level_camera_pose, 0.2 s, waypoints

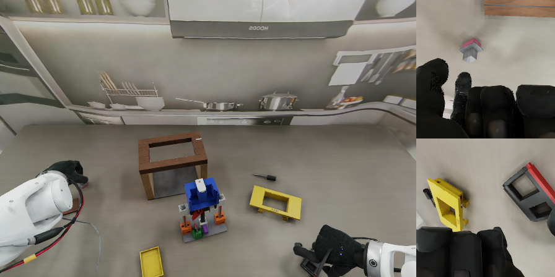R 292 645 244, -1 100 7, 69 6 -72, 56, tips -36 -115 182, -32 -188 183, -15 -132 119, 0 -126 108, 13 -127 98. L -400 633 478, 47 74 48, -80 14 58, 18, tips -7 142 186, -7 168 180, -9 142 118, 2 139 106, 16 129 87. Camera 694, 1 69 72, 100 -1 0
R573661311499600507569506428056t500500500i500500500m500500500r500500500l500500500 L400658369547574548420514558018t500500500i500500500m500500500r500500500l500500500

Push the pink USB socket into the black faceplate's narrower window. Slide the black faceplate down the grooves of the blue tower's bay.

R574662310501600507570504429056 L398659371546575547418514556019
